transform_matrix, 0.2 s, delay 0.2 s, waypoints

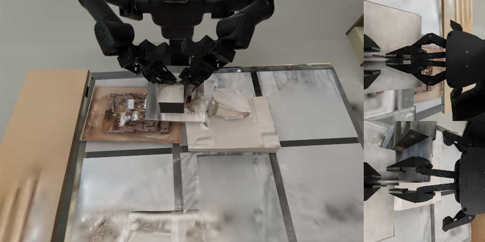R 489 -22 528, 1 69 -72, 100 -2 -1, 3. L 487 22 533, -1 -66 -75, -100 1 0, 25. Camera 1012 13 1256, -42 0 -91, 1 100 0
right matrix: 0.023 1.000 0.008 0.489 0.723 -0.022 0.690 -0.022 0.690 -0.010 -0.723 0.528; gripper: 0.003
left matrix: -0.009 -1.000 -0.009 0.487 -0.752 0.013 -0.659 0.022 0.659 0.001 -0.752 0.533; gripper: 0.025

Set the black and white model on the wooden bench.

right matrix: 0.011 1.000 0.016 0.489 0.718 -0.019 0.696 -0.020 0.696 0.004 -0.718 0.531; gripper: 0.000
left matrix: -0.008 -1.000 -0.010 0.488 -0.754 0.012 -0.657 0.023 0.657 0.002 -0.754 0.530; gripper: 0.027
